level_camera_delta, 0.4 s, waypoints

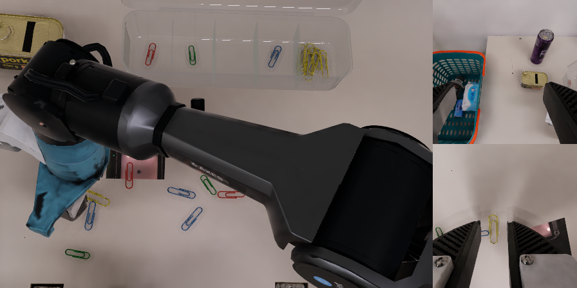R -104 671 186, -5 100 -5, 36 6 93, 26. L -303 360 203, -1 60 80, 100 -2 3, 94. Camera 699, 7 94 34, 100 -7 0

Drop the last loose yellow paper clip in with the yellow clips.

R499524499499500500501 L500500500500500500500
